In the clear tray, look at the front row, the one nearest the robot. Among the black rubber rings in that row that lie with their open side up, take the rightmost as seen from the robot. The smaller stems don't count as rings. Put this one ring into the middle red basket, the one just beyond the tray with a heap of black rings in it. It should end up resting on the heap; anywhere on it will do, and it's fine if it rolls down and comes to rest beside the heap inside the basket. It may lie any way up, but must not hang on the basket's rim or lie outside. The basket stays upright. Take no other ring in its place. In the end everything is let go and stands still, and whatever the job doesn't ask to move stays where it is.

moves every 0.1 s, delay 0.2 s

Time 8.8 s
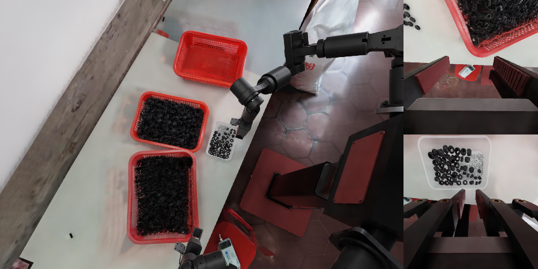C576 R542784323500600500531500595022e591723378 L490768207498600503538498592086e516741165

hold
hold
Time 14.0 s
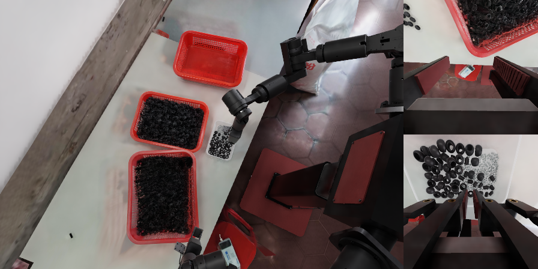C576 R536803320500600500532500595011e593727374 L490768207498600503538498592086e516741165

R500503500
R500503500
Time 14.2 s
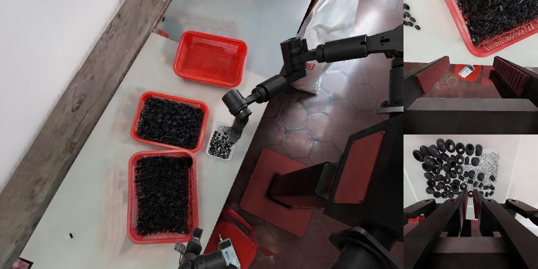C576 R536803320499600500532500595011e593727374 L490768207498600503538498592086e516741165

R500503500
R500503500
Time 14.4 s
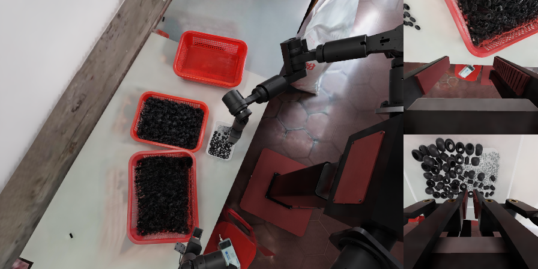C576 R536804320499600500532500595011e593728374 L490768207498600503538498592086e516741165

R500502500
hold
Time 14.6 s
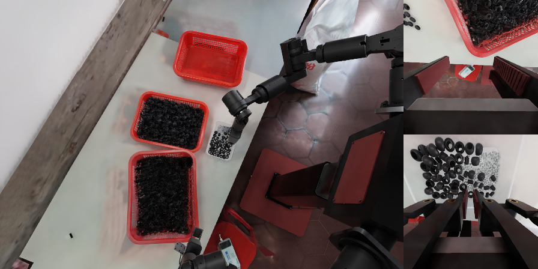C576 R536804320499600500532500595011e593728374 L490768207498600503538498592086e516741165

R500502500
R500502500
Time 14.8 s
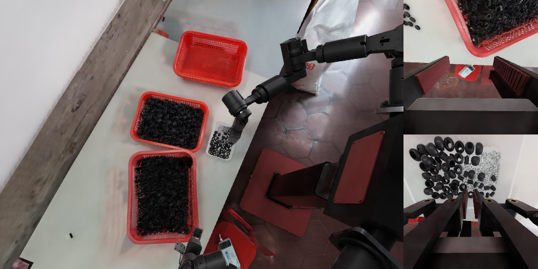C576 R536805320499600500532500595011e593728374 L490768207498600503538498592086e516741165

R500503500
R500503500
R500503500
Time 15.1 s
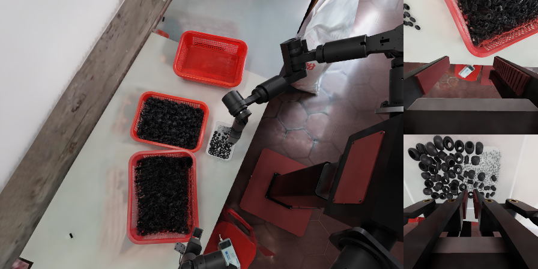C576 R536805320499600500532500595011e594728374 L490768207498600503538498592086e516741165

R500500500
R500500500
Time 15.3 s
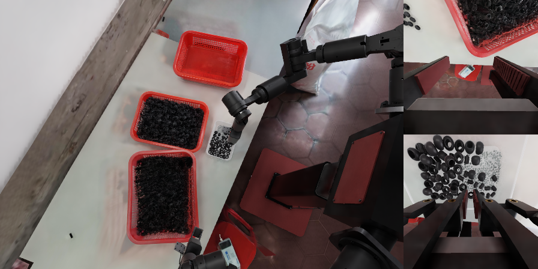C576 R536806320499600500532500595011e594728374 L490768207498600503538498592086e516741165

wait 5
R500500501500500500520
R501499501500500500520
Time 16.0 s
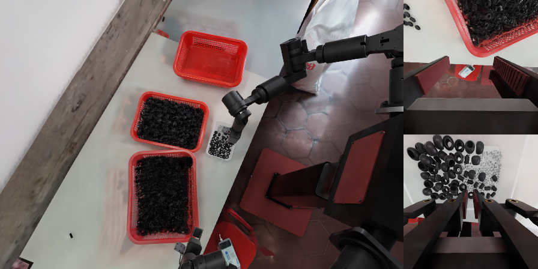C576 R536806320499600500532500595011e594728374 L490768207498600503538498592086e516741165

R501500501500500500515
R500500500500500500505
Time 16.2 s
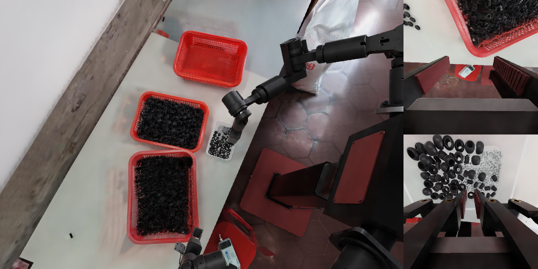C576 R536806320499600500532500595021e594728374 L490768207498600503538498592086e516741165

hold
hold
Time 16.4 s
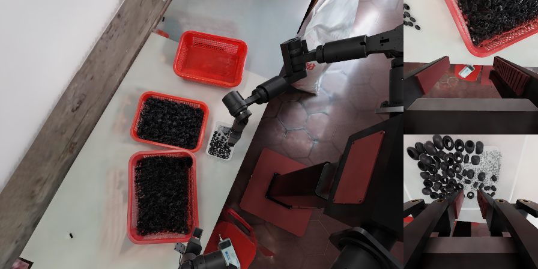C576 R536806320499600500532500595029e594728374 L490768207498600503538498592086e516741165

hold
R500498500
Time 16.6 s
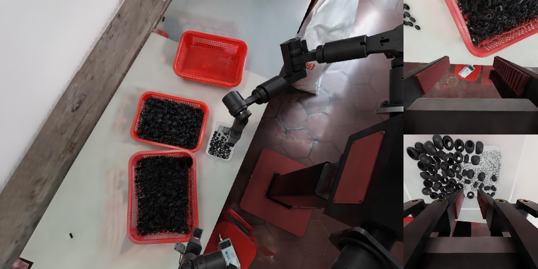C576 R536806320499600500532500595029e594728374 L490768207498600503538498592086e516741165

R500495500
R500496500500500500487
R501497500500500500487
R501499500500500500490
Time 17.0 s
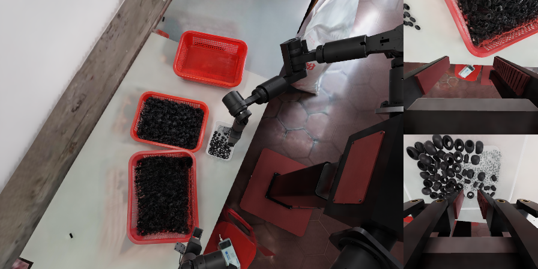C576 R536806320500600500532500595027e594728374 L490768207498600503538498592086e516741165

hold
hold
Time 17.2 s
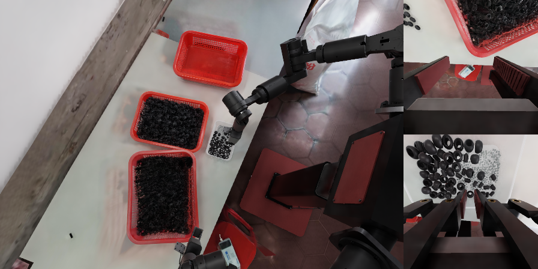C576 R536805320500600500532500595015e594728374 L490768207498600503538498592086e516741165

hold
hold
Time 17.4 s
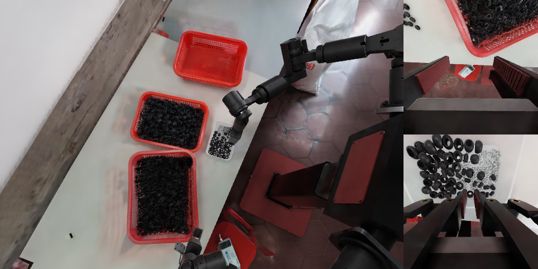C576 R536805320500600500532500595014e594728374 L490768207498600503538498592086e516741165

hold
R500501499
R500502499
hold
R500502500
R500503500
R500503500
R500503500
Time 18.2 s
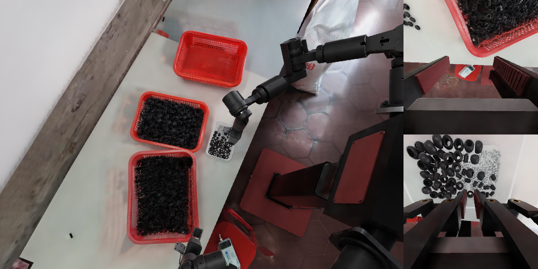C576 R536805320499600500532500595015e594728374 L490768207498600503538498592086e516741165

R500503500
R500503500
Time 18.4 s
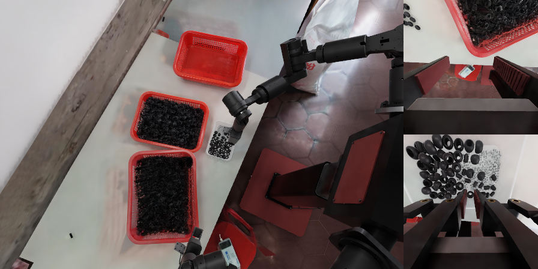C576 R536806320499600500532500595015e594728374 L490768207498600503538498592086e516741165

R500503500
R500503500
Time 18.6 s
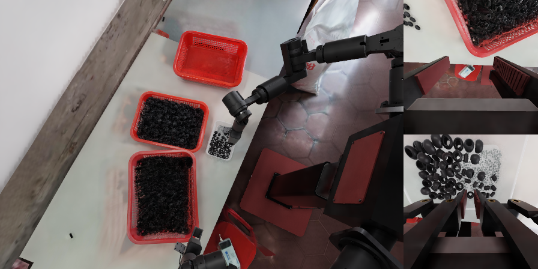C576 R536806320499600500532500595015e594729374 L490768207498600503538498592086e516741165

R500503500
R500500500
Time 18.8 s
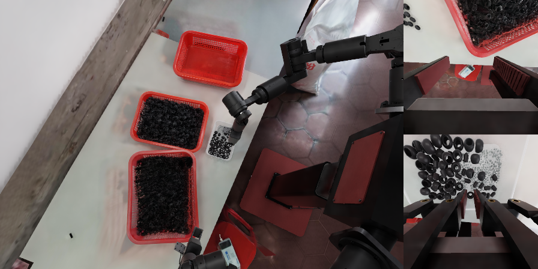C576 R536807320499600500532500595015e594729374 L490768207498600503538498592086e516741165

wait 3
R500500500500500500516
R500500500500500500516
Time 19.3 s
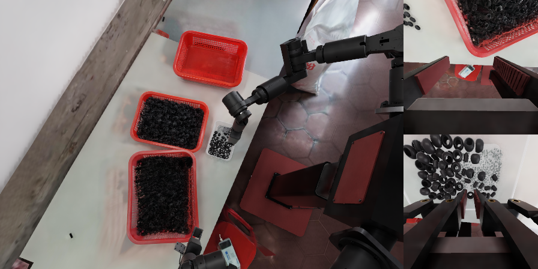C576 R536807320499600500532500595015e594729374 L490768207498600503538498592086e516741165

R500500500500500500512
R500500500500500500505
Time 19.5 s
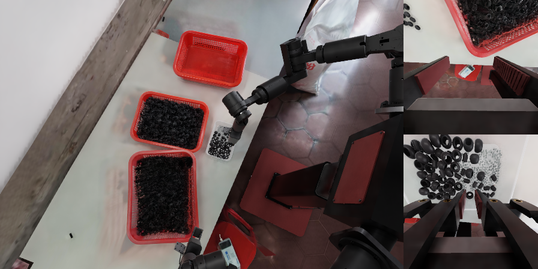C576 R536807320499600500532500595022e594729374 L490768207498600503538498592086e516741165

hold
hold
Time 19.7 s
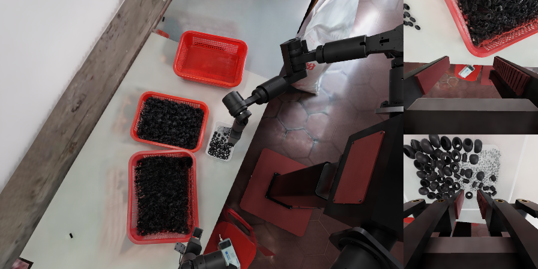C576 R536807320499600500532500595028e594729374 L490768207498600503538498592086e516741165

hold
hold
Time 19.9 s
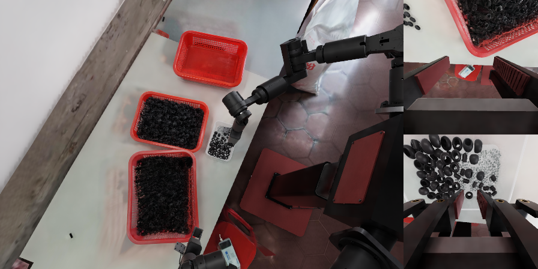C576 R536807320499600500532500595028e594729374 L490768207498600503538498592086e516741165

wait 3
R500500500500500500494
R501500499500500500494
R500501498500500500495
R500502499
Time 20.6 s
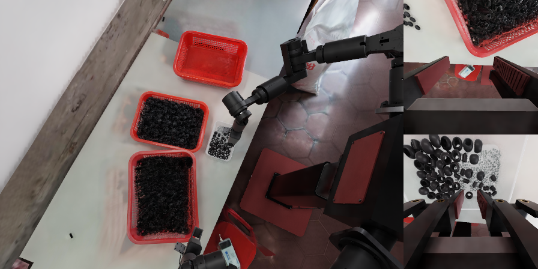C576 R536807319499600500532501595023e594729373 L490768207498600503538498592086e516741165

R500502499
R500502500
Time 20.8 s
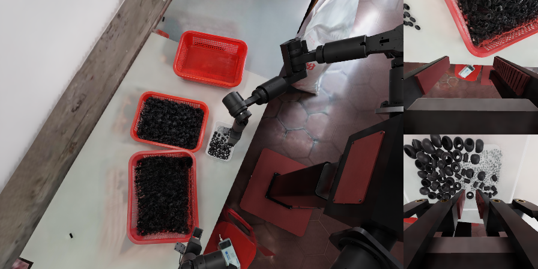C576 R536807319499600500532500595022e594729373 L490768207498600503538498592086e516741165

R501503500
R501503500
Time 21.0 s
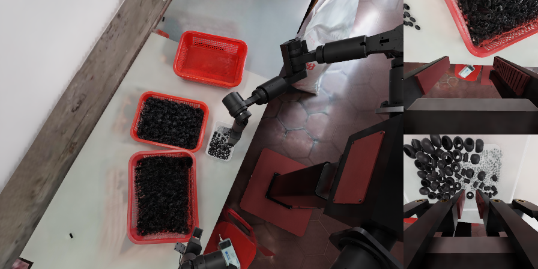C576 R536807319499600500532500595022e594729373 L490768207498600503538498592086e516741165

R500502500500500500489
R500502499500500500489
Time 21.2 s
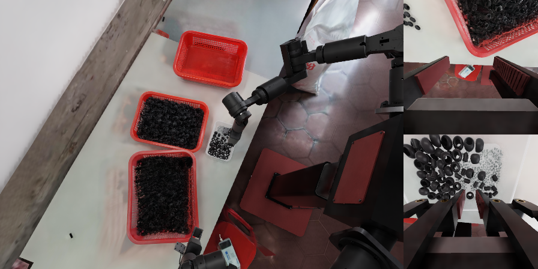C576 R536807319499600500532500595022e594729373 L490768207498600503538498592086e516741165

R500501500500500500492
R501501501500500500495
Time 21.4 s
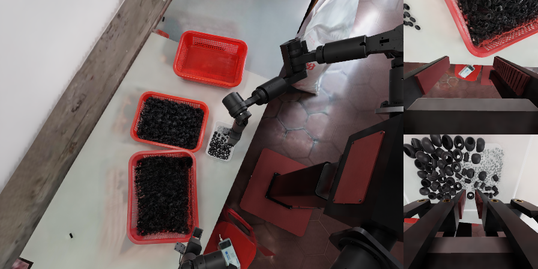C576 R536807319499600499532501595017e594729373 L490768207498600503538498592086e516741165

R501502501500500500495
R501501500500500500495
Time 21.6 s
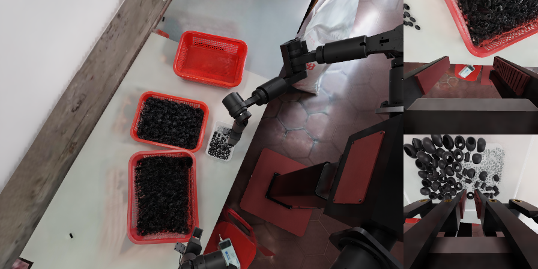C576 R536807319499600499532501595017e594729373 L490768207498600503538498592086e516741165

R501501500500500499505
hold
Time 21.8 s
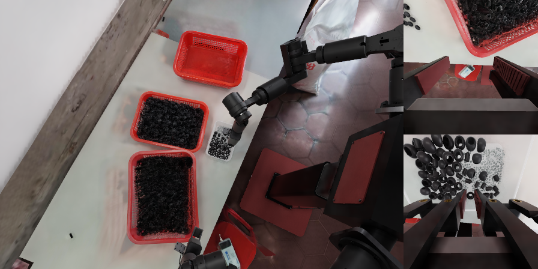C576 R536807319499600499532501595017e594729373 L490768207498600503538498592086e516741165

R500496501
R500491501
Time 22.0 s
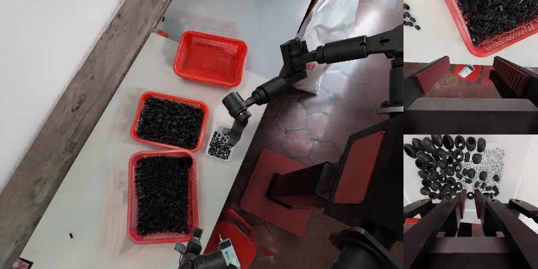C576 R536807319499600499532501595017e594729373 L490768207498600503538498592086e516741165

R499485501
R498480501
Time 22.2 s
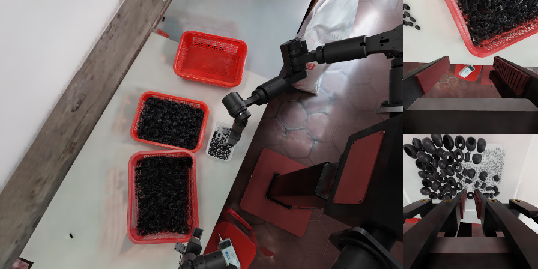C576 R536807319500600500532500595017e594728373 L490768207498600503538498592086e516741165

R496475501
R495473501
